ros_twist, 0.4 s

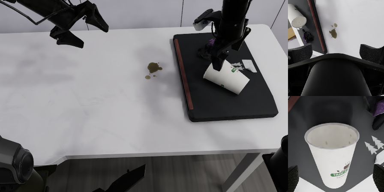R 303 -232 130, -5 -12 -99, 69 -72 5, 98. L 358 151 195, 10 -63 -77, 19 77 -60, 100. Camera -184 36 593, 62 -3 -79, -8 -100 -2

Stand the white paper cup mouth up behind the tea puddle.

right_twist: {linear: {x: -0.020, y: -0.011, z: -0.139}, angular: {x: -0.10, y: 0.25, z: 0.04}}
right_gripper: {position: 0.089}
left_twist: {linear: {x: 0.000, y: 0.000, z: 0.000}, angular: {x: 0.00, y: 0.00, z: 0.00}}
left_gripper: {position: 0.100}
